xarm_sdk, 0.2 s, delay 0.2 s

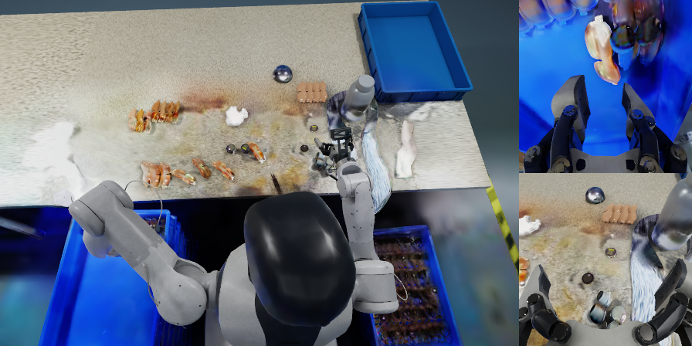R 555 -240 207, 96 15 -24, 15 -99 -3, 126. L 175 550 -10, 2 0 -100, -26 -97 0, 38. Camera -42 47 1202, 41 0 -91, -4 -100 -1
right.set_servo_cartesian([555.4, -239.9, 206.7, -172.4, -75.7, 1.1])
right.set_gripper_position(850)
left.set_servo_cartesian([175.1, 549.6, -9.7, -179.7, -0.9, -15.0])
left.set_gripper_position(256)

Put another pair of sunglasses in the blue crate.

left.set_servo_cartesian([209.7, 505.8, 17.6, -178.7, -2.1, -29.6])
left.set_gripper_position(253)
